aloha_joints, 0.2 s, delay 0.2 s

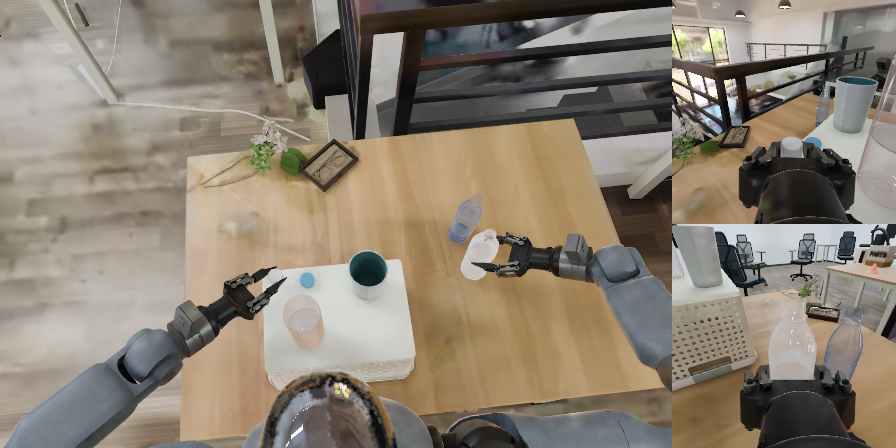R joints -136 0 77 82 65 18 -58, 427 -384 146, 40 76 -51, 88 -47 0, 63. L joints 12 3 42 -137 -70 3 5, 383 90 259, 56 -74 -37, -80 -60 -1, 32. Camera 37 -15 1250, 41 -3 -91, -11 -99 -2
[0.218, 0.053, 0.725, -2.392, -1.221, 0.056, 0.087, 0.31, -2.381, -0.008, 1.340, 1.437, 1.139, 0.313, -1.010, 0.61]

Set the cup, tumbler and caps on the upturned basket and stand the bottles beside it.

[0.248, 0.044, 0.756, -2.374, -1.182, 0.018, 0.102, 0.00, -2.408, -0.027, 1.317, 1.379, 1.163, 0.364, -1.024, 0.22]
